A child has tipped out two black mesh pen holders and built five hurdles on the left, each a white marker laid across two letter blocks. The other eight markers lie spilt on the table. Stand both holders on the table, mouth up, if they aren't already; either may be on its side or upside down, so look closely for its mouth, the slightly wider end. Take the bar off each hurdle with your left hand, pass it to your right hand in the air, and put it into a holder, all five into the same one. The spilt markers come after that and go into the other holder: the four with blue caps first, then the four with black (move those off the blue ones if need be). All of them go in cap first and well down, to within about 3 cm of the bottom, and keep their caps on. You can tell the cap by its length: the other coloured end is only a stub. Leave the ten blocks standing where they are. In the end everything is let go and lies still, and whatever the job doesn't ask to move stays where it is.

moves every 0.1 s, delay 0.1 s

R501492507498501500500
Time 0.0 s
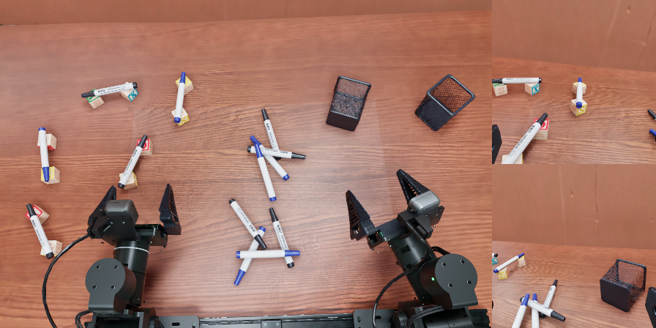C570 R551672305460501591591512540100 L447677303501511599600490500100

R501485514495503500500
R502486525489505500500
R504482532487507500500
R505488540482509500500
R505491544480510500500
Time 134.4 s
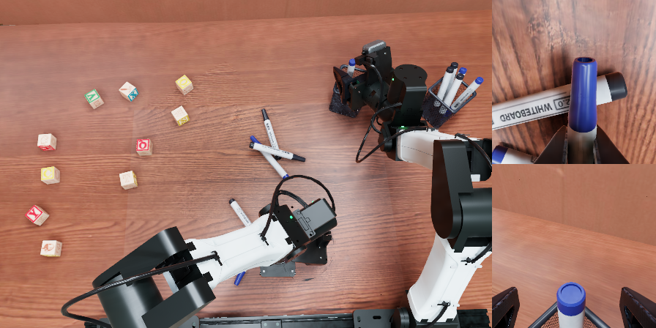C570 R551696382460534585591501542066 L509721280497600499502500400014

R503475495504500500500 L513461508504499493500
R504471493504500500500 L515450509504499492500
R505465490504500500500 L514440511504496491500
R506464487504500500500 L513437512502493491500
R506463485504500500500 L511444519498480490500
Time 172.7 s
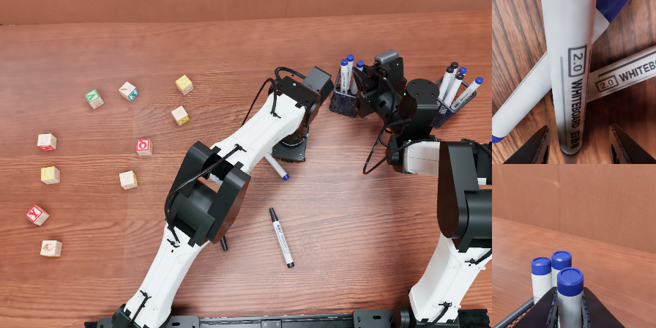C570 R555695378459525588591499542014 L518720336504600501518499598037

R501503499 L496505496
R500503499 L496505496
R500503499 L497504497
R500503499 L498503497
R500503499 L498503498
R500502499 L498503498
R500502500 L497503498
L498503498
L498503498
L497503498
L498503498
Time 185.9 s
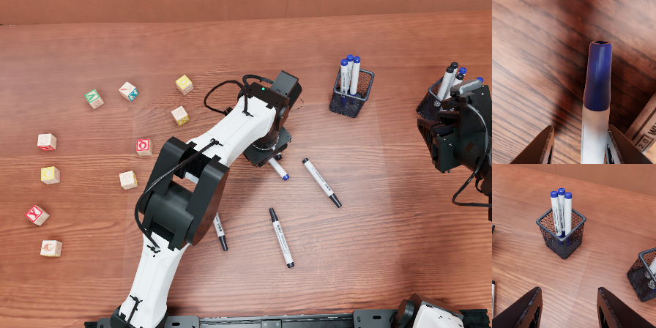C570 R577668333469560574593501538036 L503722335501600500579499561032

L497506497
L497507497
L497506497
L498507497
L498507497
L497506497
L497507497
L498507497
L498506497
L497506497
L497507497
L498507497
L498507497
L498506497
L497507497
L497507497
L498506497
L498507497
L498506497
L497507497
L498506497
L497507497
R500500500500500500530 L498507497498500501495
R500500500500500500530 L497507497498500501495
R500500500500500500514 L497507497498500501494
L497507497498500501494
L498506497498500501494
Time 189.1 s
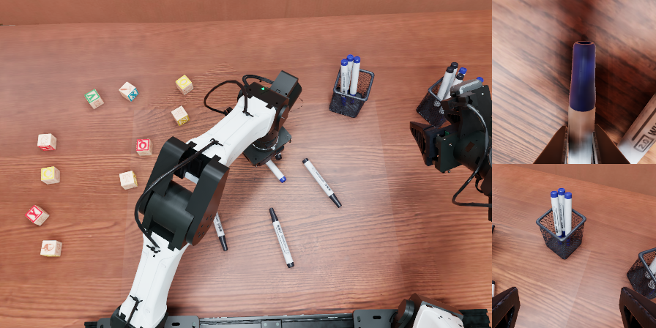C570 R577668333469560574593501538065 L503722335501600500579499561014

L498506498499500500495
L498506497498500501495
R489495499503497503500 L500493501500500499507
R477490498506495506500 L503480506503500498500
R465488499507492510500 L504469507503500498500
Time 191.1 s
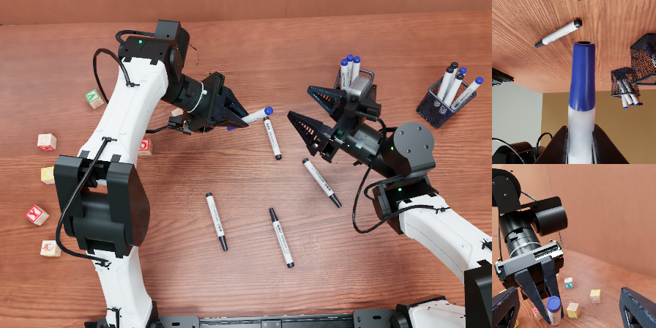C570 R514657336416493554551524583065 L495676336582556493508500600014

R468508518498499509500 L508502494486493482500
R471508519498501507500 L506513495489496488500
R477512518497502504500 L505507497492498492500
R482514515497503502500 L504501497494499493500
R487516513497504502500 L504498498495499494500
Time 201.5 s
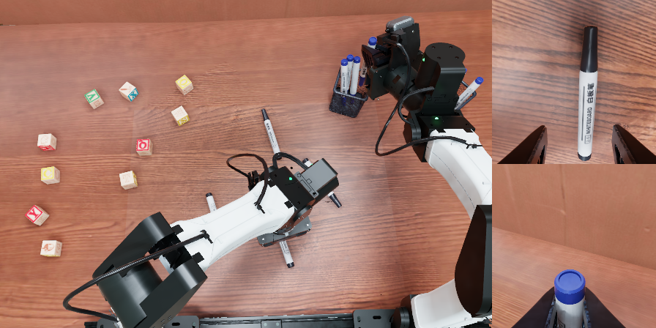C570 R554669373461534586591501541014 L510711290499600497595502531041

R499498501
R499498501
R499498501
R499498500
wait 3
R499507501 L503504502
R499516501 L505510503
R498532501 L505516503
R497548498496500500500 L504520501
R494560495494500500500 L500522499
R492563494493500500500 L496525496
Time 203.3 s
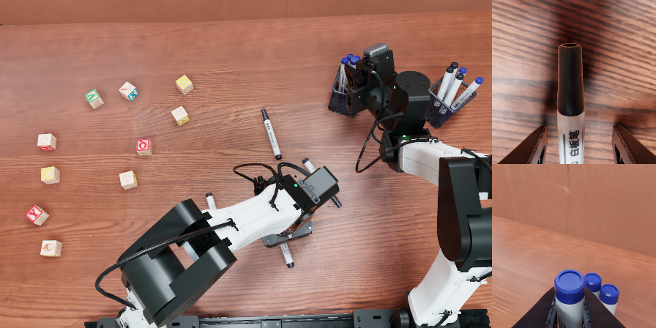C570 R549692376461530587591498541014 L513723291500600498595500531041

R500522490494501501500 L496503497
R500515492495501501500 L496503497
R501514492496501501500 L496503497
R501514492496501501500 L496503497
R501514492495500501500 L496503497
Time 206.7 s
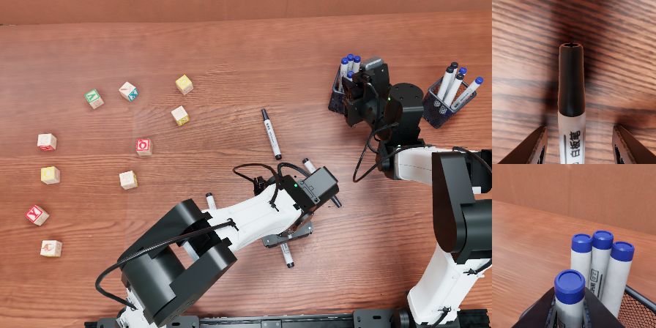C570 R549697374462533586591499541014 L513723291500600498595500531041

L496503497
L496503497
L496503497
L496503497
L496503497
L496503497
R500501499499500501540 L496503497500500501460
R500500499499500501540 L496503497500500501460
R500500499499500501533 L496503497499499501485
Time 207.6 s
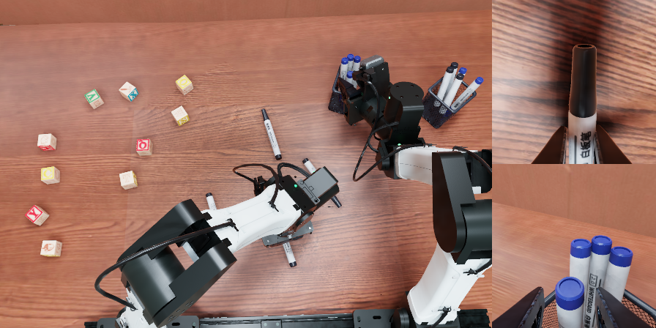C570 R549697374462533586591499541053 L513723292501600499595500531013

R500500499499500500513 L496503496499499501488
R500499499500500500506 L496503497499499501487
L495503496499500501487
R500498500 L496503497
R500498500 L495503496
R502487497502500500500 L501485501501499498490
R503476494504500500500 L507468506503499496490
R504467489504500500500 L508451509502498493490
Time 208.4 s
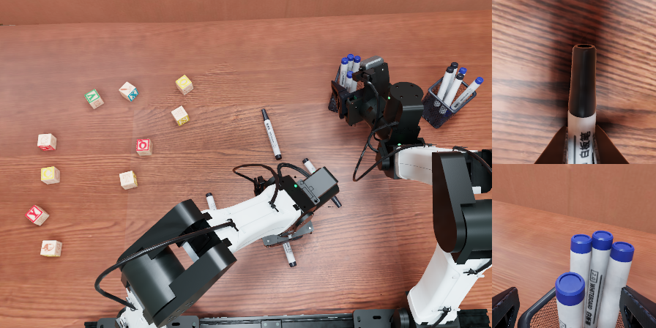C570 R549697373462534586591500541065 L512723290498600497595502530014

R504460485504500500500 L512434514502496489490
R505459481503499500500 L513424526497488481490
R505462478502499501500 L509423533491481475490
R502461475503498503500 L505432542483473470490
R497459473503497504500 L506438544476469466490
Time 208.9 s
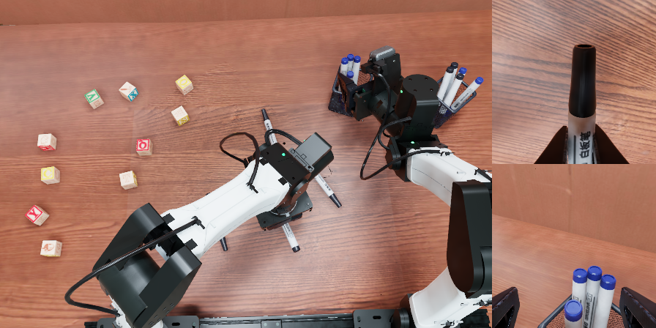C570 R550681369461530587591499541065 L511702300513599490588493546014

R486463466504495509500 L510437546473466462490
R477466460506494513500 L512439546471466460490
R468473454506492517500 L512440546470465459490
R461477451505490519500 L512437547470465458490
R459482449504490520500 L512439547471466459490
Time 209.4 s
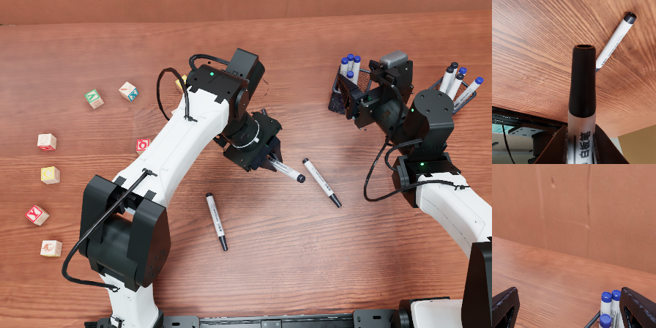C570 R543665355453514587588508547065 L510683321561577481550482585014

R460485449504490521500 L510444545471469461490
R461489452503491521500 L508467531474476469490
R463493455502492520500 L505486518476482476490
R468506471499496516500 L503501504480490484490
R472517485496498512500 L501509497483495490490
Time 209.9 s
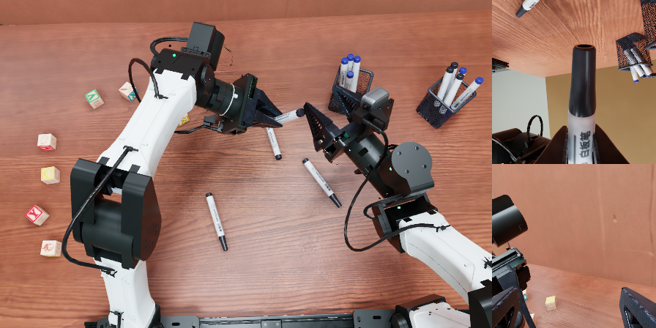C570 R522656336438488577574523563065 L512677334586549489516493598014

R479526498494501507500 L500503498489497493490
R484531503493502504500 L499498499493498494490
R489527504495503502500 L498493500495498494490
R491524505497503501500 L498492500496498494490
R493521504497503501500 L498492500496498495490
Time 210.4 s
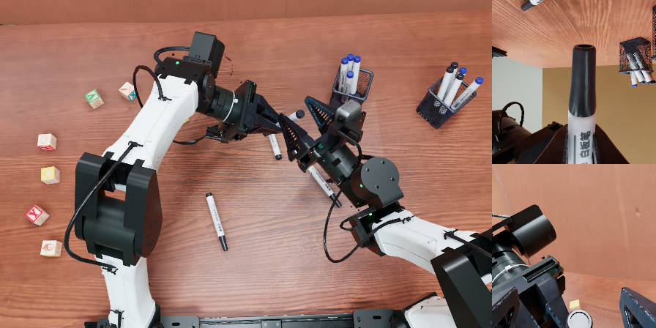C570 R515665337438488577572530563065 L512679334587547488515498599014

R495519502498502500500 L498492500496499495490
R498511501 L498491500497499495490
R500506500 L498491500497499495490
R501503499 L498491500497499495490
R500501499 L498491500497499495490
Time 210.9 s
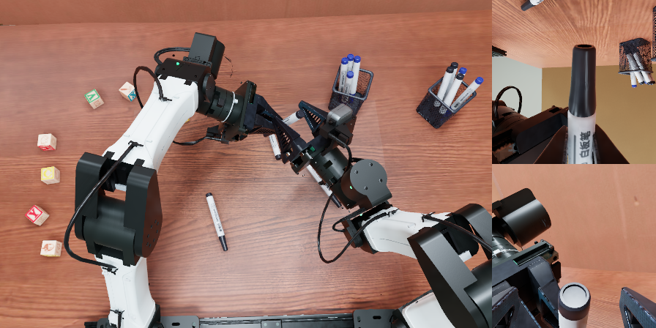C570 R514668338438489578573530562065 L512679334587547488515498599014

R500502499 L498491500497499495490
R500502498 L498491500497499495490
R500502498 L498492500497499495490
R500502498 L498494500498499497490
R500502499 L499496500
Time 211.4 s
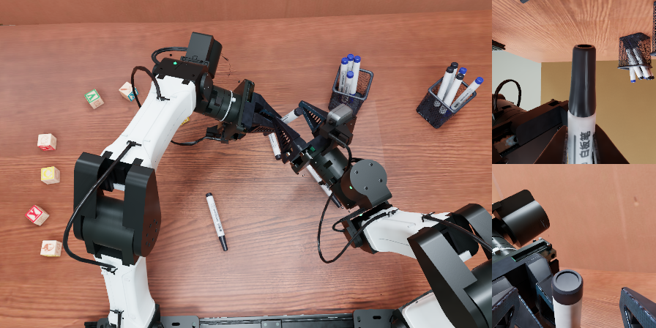C570 R514668338439489578573530562065 L512678334589544488514499599014

R500502499 L500497499
R501503499 L500497499
R501503499 L500498499
R501503499 L500498499
R500502499 L499498499
R500503499 L500498499
R500503499 L500498499
R500502499 L499498499
R500503499 L499498499
R500502499 L500498499
R500502499 L500498499
R500503499 L500498499
R500502499 L500498499
R500502499 L500498499
R500502499 L499498499
R500502499 L499498499
R500502499499501500460 L500498499
R500502499499501500460 L500498499
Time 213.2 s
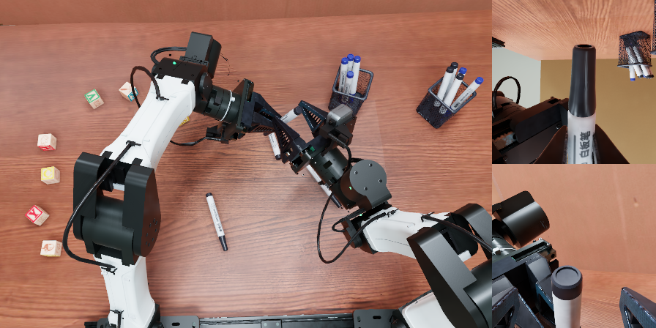C570 R513668338439489578573530561036 L512678334589543488513500599014

R501502499500500500460 L499498499
R501502499500500500474 L499498499
R501503500499500500487 L500498499
R502503500499501500487 L500498500
R502503500499501500487 L499498499
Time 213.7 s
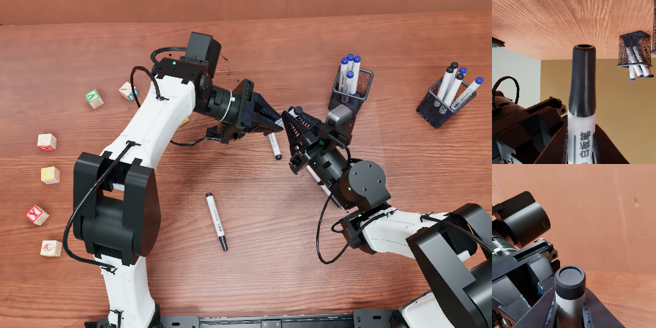C570 R513668338439489578573531561014 L512678334589543488513500599017

R500500500500500500490 L500498499
L500498499
L499498499
L499498499
R500500500500500500506 L500498499500500499528
L500498500500500499528
L499498499500500500520
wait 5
R506497496501500501500 L493491504503500499500
R513495492503500501500 L486483508504500499500
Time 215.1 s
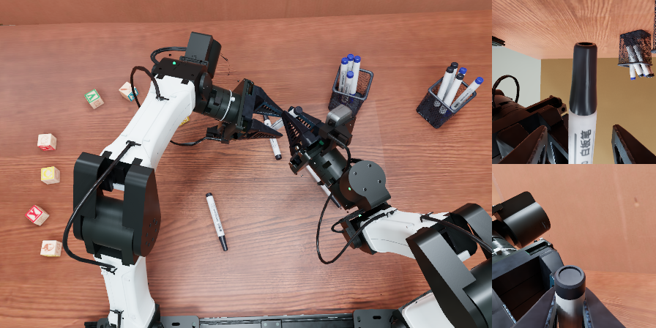C570 R513667338439488578573531561014 L511677333589543487513502599041

R521496491502501499500 L479479512508502501500
R527498492500501497500 L477479516513504502500
R531479503500502494500 L485496517520510510500
R532463512501502491500 L492511517525516518500
R536449522503502488500 L500523518531522526500
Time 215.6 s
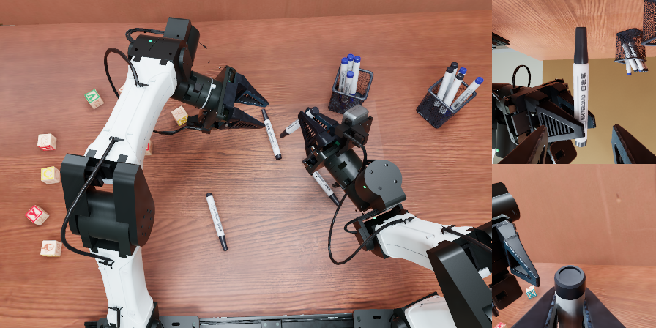C570 R526666341444500583579530553014 L502671338584553487520493598041

R540441529505503485500 L505530518534526531500
R545457535501503481500 L508535516535530534500
R548471540498503478500 L506538517535531536500
R549481542498502477500 L503540519534531537500
R549489544498502477500 L500539520533532538500
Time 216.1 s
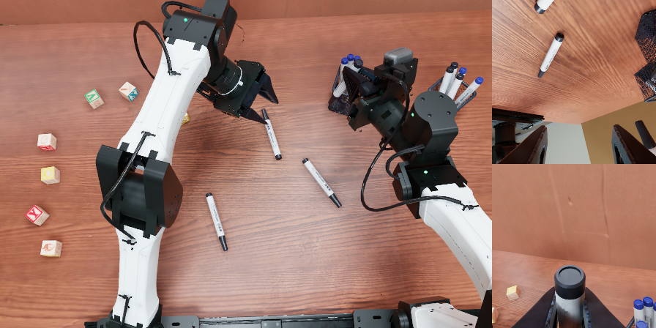C570 R547656359455522587589515542014 L507683343551585490560473576041

R540504538498501480500 L498543518531533540500
R531512534499500482500 L495547516528534541500
R515519526500499488500 L495546518526532539500
R505522521501498492500 L494545519525529537500
R500519516501498495500 L490545517518522530500
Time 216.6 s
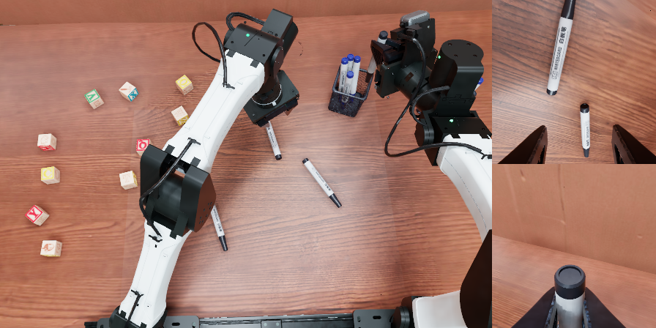C570 R556665372461533586592502540014 L510698347512599507591486538041

R498515514501499497500 L487543513512516525500
R500507508 L487536511508510517500
R500502503501500499500 L489532509505506512500
L493523504502504509500
L496514503502503507500
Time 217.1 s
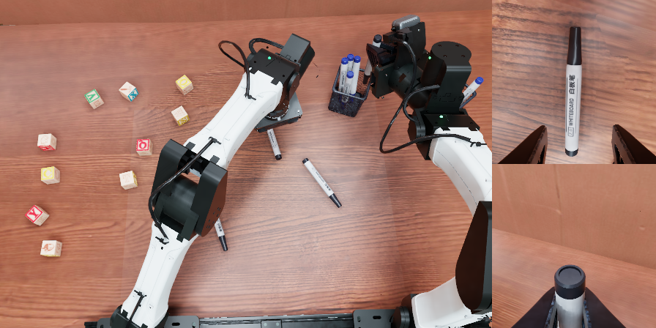C570 R556669374462534586592502540014 L507708350500599513596496529041

L497510502502503506500
L497508502502502506500
R499498500 L497508502502502505500
L498507502502502505500
L498507502502502505500
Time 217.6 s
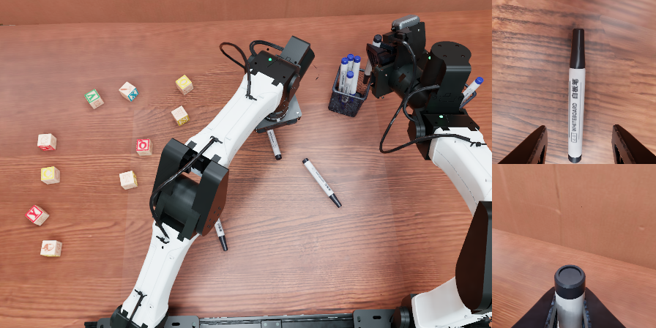C570 R556669374462534586592501540014 L507709350500599514596496529041

L498507502502502505500
L498507502502502505500
L498507502502502505500
L498507502502502505500
L498506502502502505500
L499506501501502504500
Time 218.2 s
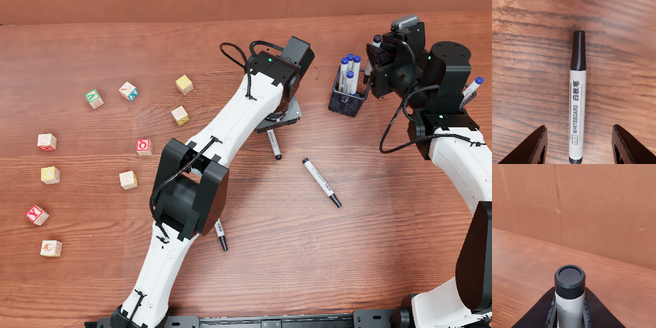C570 R556669374462534586592501540014 L506709351498599515596498528041

L500506500500502503500
L501505500
L501504500
L501502500
hold
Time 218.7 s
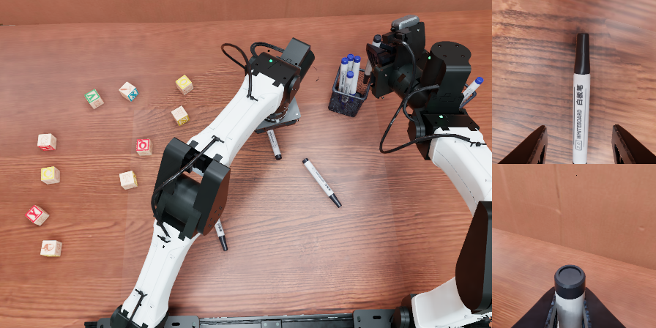C570 R556669374462534586592501540014 L506710351497599514596499527041

L501501500
L501502500
L502501500
L502501500
L502501500
L502501500
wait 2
R500508501 L502507501
R500516502 L502513501
R500531502 L502520502
R500551501496500500500 L500525500
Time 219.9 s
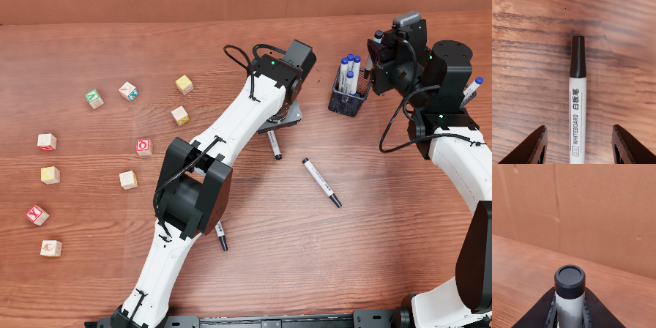C570 R556668376462528588592498540014 L507714352497599516596499527041

R502566500493499500500 L498528500
R503571499492499500500 L497527500
R505566498493500500500 L497522501
R506561496493500500500 L497518501
R506554494493499500500 L497511501
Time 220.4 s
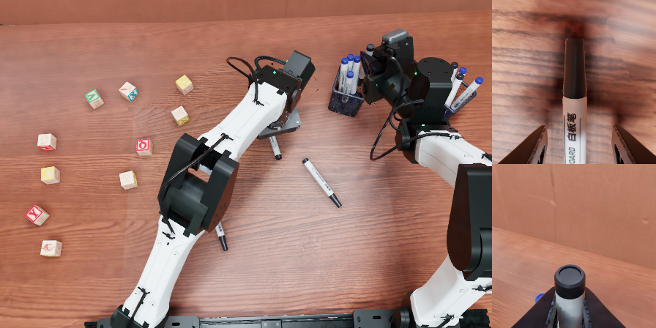C570 R556685379462529588592498540014 L507722352496599515597499526041

R506548492494499500500 L496507500
R505537491494499500500 L496504500
R505529490494500501500 L496504500
R504522490495500501500 L496503500
R504521490495500501500 L497503501
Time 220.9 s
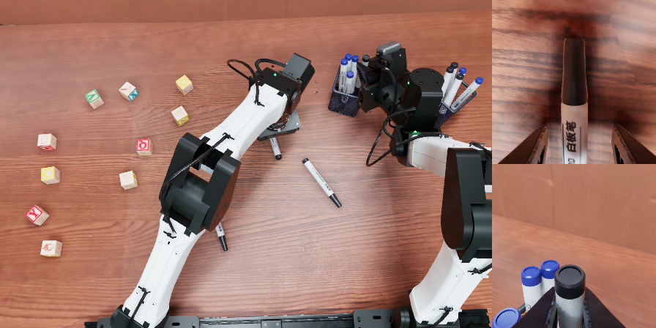C570 R556691379462530588591498540014 L507723352496599515597500526041

R504521491495499501500 L497503501
R504521491495499501500 L497503501
R504521491495500501500 L497503501
R504521491495500501500 L497503501
R505521491495500501500 L497502501
R505522491494500501500 L497502500
R504522491494500501500 L498502500
R505521491495500501500 L498502500
R504521491495500501500 L498502500
R504522491494500501500 L498502500
R505522491494500501500 L498502500
R504522491494500501500 L498502500
R504522491494500501500 L498502500
R505522491494500501500 L498503499
R504522491494500501500 L498503500
R504522491494500501500 L498503500
R504522491494500501500 L498502500
R504522491494500501500 L498502499
R505522491494500501500 L498502500
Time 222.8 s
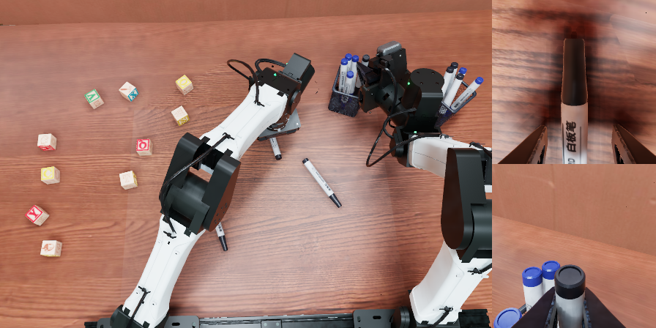C570 R557693378462531587591498541014 L507723352496599515597500526041

R504519492495500501500 L498503500
R502512495497500500500 L498502500
R501512494497499501500 L498503499
R501516492497498501500 L498502499
R501515493497498501500 L498503499
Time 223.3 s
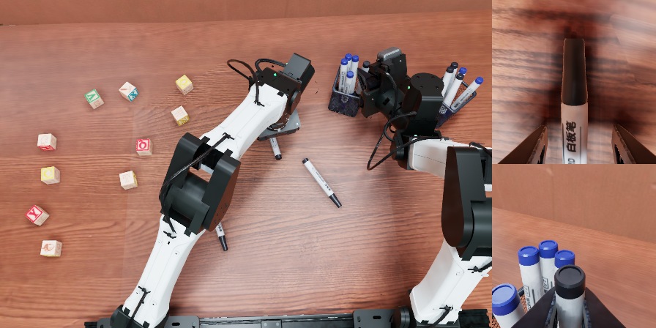C570 R557697377461533586591500541014 L507723352496599515597500526041

R501512495 L498503499
R501507496 L498503500
R501506497 L498503500
R501501499500500500500 L498503500
R500497501 L498502500
R501497501 L498503500
R501496501 L498502500
R501496501 L498502499
R501496501 L498503500
R501496501 L498503500
R501496501 L498503499
R500496501 L498502499
R501496501 L498503500
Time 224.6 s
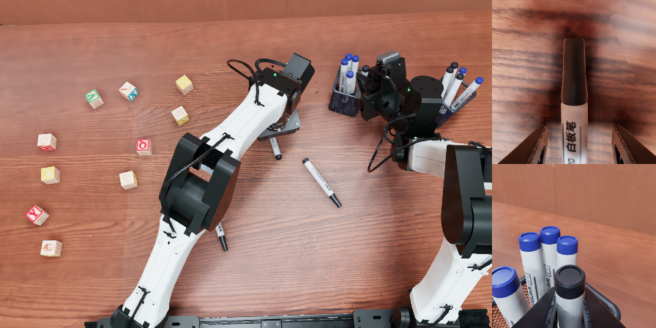C570 R557698376461534585591501541014 L507723352496599515597500526041

R501496501 L498502500
R501496501 L498502500
R501496501 L498502500
R501496501 L498502500
R501496501 L498502500
R501496501 L498503499
R501496501 L498502499
R501496501 L498502499
R500497500 L498503499
R500496500 L498503499
R500497500 L498503500
R500497500 L498503500
R500497500 L498502500
R500497500 L498502500
R500497500 L498502500
R500497500 L498503499
R500497500 L498502499
R500497500501501499540 L498503499500500501460
